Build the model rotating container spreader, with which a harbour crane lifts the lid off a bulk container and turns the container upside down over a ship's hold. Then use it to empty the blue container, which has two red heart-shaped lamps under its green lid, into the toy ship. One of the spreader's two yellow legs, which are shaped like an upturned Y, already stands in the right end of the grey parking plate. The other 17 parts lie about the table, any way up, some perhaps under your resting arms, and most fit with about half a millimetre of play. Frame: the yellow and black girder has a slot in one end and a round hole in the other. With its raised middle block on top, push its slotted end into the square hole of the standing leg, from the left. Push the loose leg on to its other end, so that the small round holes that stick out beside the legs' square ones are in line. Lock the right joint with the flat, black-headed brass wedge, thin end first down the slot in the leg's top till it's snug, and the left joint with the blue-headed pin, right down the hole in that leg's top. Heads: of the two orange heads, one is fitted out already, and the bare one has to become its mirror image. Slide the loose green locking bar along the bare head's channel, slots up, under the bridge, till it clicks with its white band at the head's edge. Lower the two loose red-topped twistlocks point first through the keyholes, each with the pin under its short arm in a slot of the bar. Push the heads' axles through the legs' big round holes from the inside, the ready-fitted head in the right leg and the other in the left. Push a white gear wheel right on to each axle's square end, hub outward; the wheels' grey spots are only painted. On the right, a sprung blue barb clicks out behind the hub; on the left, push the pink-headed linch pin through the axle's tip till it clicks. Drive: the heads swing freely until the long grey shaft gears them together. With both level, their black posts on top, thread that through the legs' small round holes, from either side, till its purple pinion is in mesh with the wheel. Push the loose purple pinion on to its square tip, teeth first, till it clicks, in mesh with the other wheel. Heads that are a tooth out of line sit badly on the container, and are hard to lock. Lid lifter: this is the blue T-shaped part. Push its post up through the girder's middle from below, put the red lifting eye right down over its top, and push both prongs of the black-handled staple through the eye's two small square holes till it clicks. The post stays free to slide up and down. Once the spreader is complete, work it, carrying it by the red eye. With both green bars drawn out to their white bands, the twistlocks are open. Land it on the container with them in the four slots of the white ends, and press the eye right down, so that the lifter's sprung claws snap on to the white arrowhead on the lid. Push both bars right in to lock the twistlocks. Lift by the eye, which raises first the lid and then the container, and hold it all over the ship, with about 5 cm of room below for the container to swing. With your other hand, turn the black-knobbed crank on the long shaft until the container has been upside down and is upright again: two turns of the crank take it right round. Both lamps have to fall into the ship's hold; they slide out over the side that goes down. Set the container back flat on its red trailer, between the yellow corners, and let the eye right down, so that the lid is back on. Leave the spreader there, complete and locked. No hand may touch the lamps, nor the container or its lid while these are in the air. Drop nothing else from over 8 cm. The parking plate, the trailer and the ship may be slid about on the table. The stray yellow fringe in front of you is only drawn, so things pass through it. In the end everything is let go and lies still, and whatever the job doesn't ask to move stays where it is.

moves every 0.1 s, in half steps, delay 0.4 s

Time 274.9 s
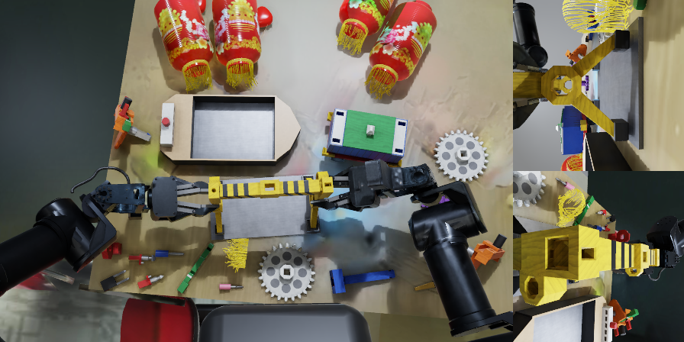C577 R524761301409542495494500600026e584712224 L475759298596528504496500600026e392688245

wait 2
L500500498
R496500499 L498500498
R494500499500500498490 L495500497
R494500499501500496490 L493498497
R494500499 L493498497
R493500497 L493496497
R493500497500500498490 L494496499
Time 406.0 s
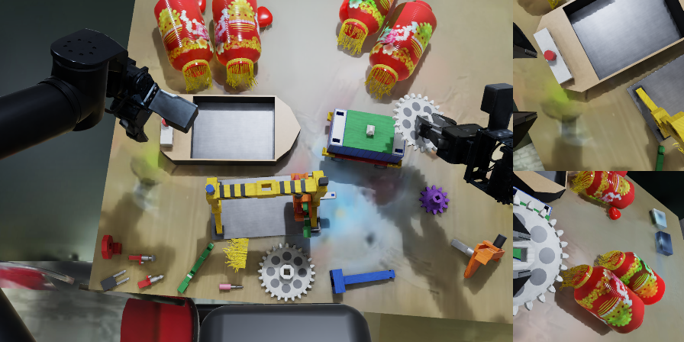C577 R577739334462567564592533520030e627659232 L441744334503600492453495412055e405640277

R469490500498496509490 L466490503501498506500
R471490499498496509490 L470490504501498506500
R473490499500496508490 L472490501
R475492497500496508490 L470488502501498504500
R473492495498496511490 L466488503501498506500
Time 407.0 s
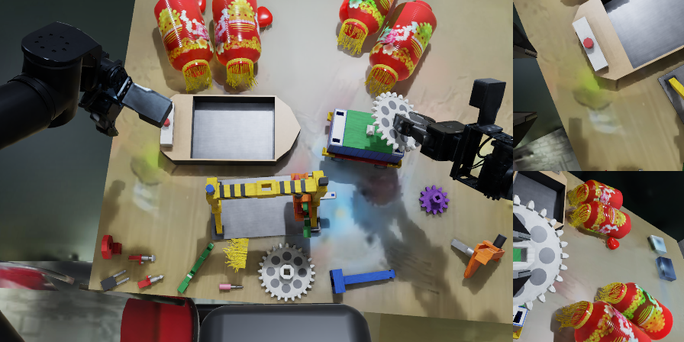C577 R565734333448562559585548524030e626660234 L427739335495600494455492411055e401636274

R478496494500498508490 L474488501501498506500
R480498492498498509490 L471488499501498504500e486498489
R478498492498498511490 L467488498501498504500e483500487
R476500490498498511490 L471488497501498504500
R478500490496498511490 L473488499501498504500
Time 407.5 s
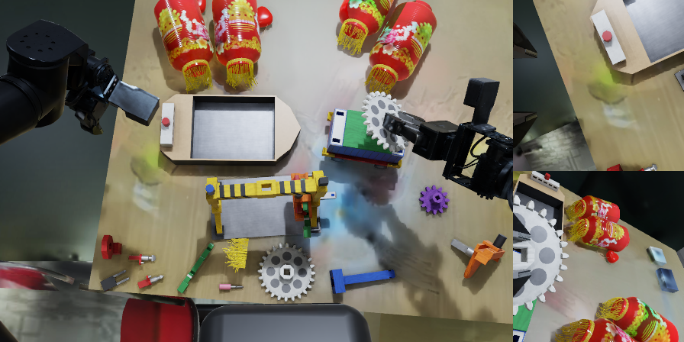C577 R560732333443558558580554525030e626660235 L421737335491599494457491410055e399634272

R478498490496498511490 L469488500501496504500
R480500492498498509490 L467488498501496504500
R480500494498498509490 L471488499501498504500
R482500491498498511490 L473488497501498504500
R484502491498500511490 L471488496501498504500
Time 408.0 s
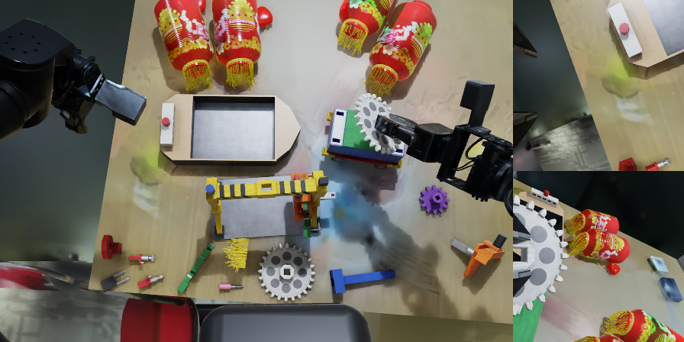C577 R555731331438554556575561525030e626661235 L414734335487599495458490410055e396634270

R486504491498500509490 L469488496499498506500
R483504487498498509490 L469488496
R483502487496498511490 L471488496501498504500
R483504487496500511490 L469488496501496504500
R486506489498500509490 L471488496501496504500
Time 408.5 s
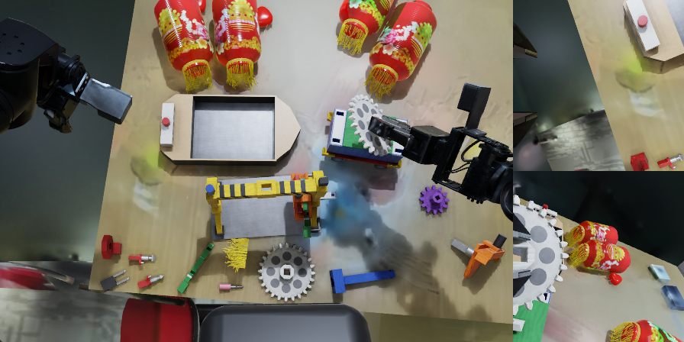C577 R551730330433549555569568524030e625662235 L406732335484599495461489409055e394632267

R486506489498500509490 L473488497501498504500
R485506487496500509490 L473490495501498504500
R487506486496500511490 L472490493501498504500
R487508486496500511490 L470488492499496504500
R489510486496500509490 L470488492499496504500
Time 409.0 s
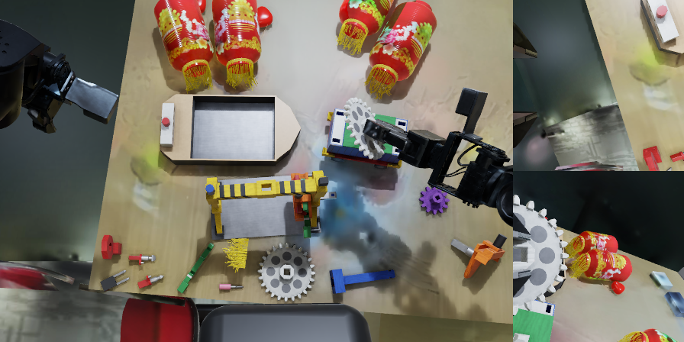C577 R549730328429544554563574523030e625663235 L400729334480598495463488408055e392631265

R489510486498500509490 L470488494501498504500
R489508488498500511490 L468488492501498504500
R489510486496500511490 L470488492499498504500
R491508487496500509490 L475490495499498504500
R493510487495502507490 L475490495501496504500
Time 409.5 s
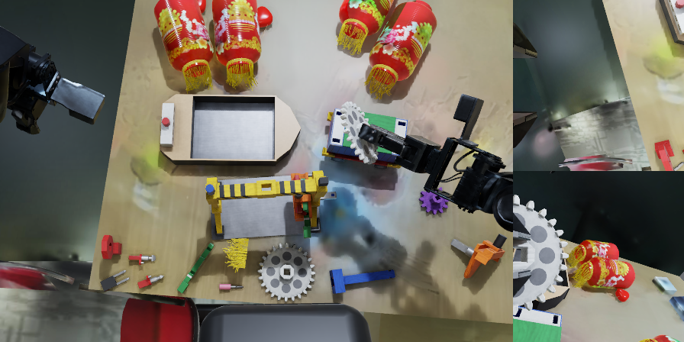C577 R546730326425539554557579521030e625664234 L393726332477597494465486407055e390629263

R493510487498502509490 L472488491
R493512483498500511490 L469488490501496504500
R493514483496500509490 L471488489
R495514485496502509490 L471490489499498504500
R493512485496502511490 L471490489499496504500
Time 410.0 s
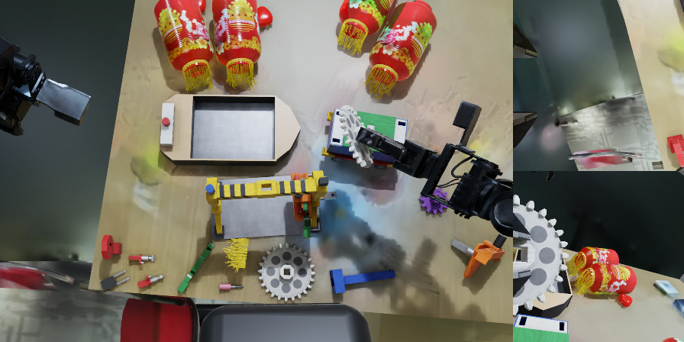C577 R545731324423534554551584519030e625666234 L386724331474596494467485407055e388628261

R493514485496502509490 L472488491
R493512487495502507490 L474488493501498504500
R495512487498502509490 L474490491501496504500
R497514484498502511490 L473490489499496504500
R499520482496502509490 L471490487
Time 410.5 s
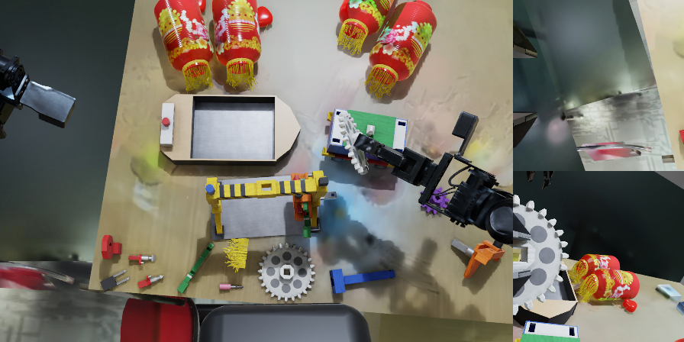C577 R544732321421528554543588517030e625667233 L380721328471595493470484406055e386628258

R499520482496502509490 L471490487499498504500
R497518482496502509490 L471490487501496504500
R497518482496502509490 L471490487501496504500
R497516484496502511490 L471490487
R497516486496502509490 L475490488498496502500
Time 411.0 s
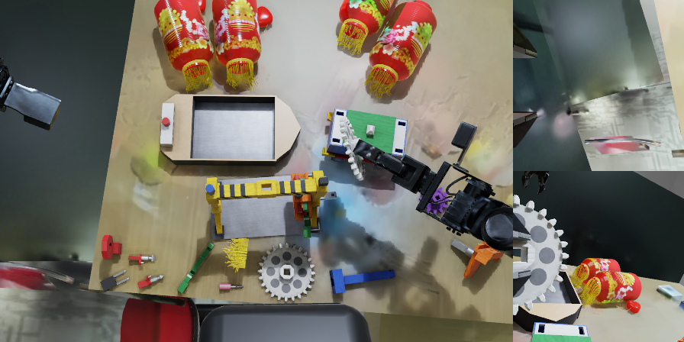C577 R544734319420523556537592515030e624669232 L374719327468594492472483406055e384627255

R499520484495502507490 L475490488499496504500
R499520484498502509490 L475492487
R501524482496504509490 L474492483498496502500
R501526482496504509490 L474492483498496502500
R501524482496502509490 L473490487501496504500
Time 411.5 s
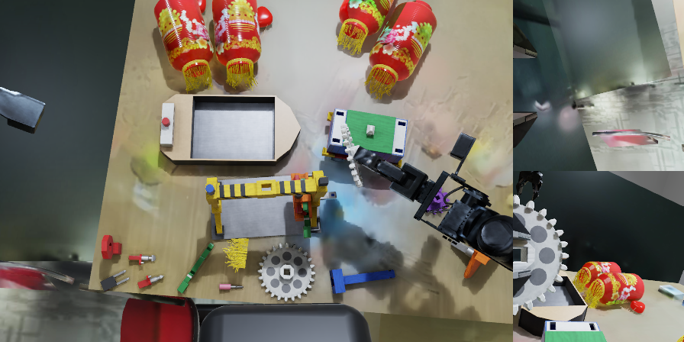C577 R544737316420518557529595512030e624671231 L367717323465593491475481405055e382627252

R499524482496502509490 L473490485
R499524482496502509490 L475490485499496504500
R499522482497502507490 L477492486
R501524484497504507490 L479494486498496502500
R501526484495504507490 L476494480
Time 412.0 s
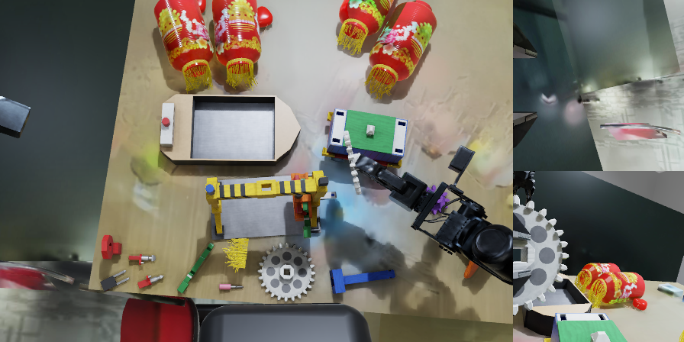C577 R545741314420512559522597509030e623674231 L361714320462592490478480404055e380626249

R501532482495502507490 L474492481498496502500
R501530484498502509490 L474492481499496504500
R501530482496504509490 L476492482
R501532482495504507490 L476494480500496502500
R501532482497502507490 L476494482498496502500
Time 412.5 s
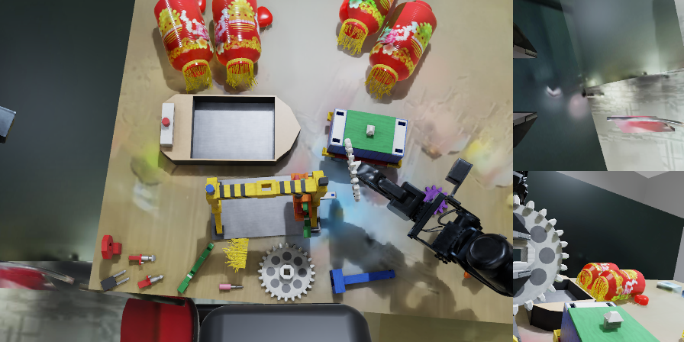C577 R545745311421509561516598507030e621677230 L356713317460591488481479404055e378626246

R499526484497502507490 L480494483
R499526486497502505490 L480496483498496502500
R499528486497502505490 L480496479
R499530486 L479496478498496502500
R497530486497502505490 L479496478
